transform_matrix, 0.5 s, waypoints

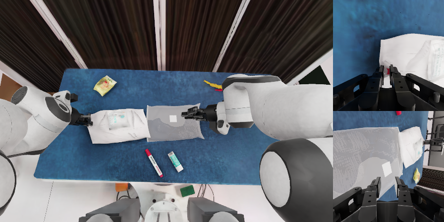R 474 -120 81, 14 81 -57, 6 57 82, 26. L 453 345 44, 3 -26 -96, 10 -96 26, 9. Camera 193 -12 860, 36 -2 -93, -1 -100 1
right matrix: -0.989 0.060 0.136 0.474 0.146 0.569 0.809 -0.120 -0.029 0.820 -0.571 0.081; gripper: 0.026
left matrix: 0.995 0.097 0.026 0.453 0.101 -0.959 -0.263 0.345 -0.001 0.265 -0.964 0.044; gripper: 0.009

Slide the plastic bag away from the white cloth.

right matrix: -0.991 0.078 0.107 0.476 0.132 0.568 0.812 -0.133 0.002 0.819 -0.573 0.064
left gripper: 0.000
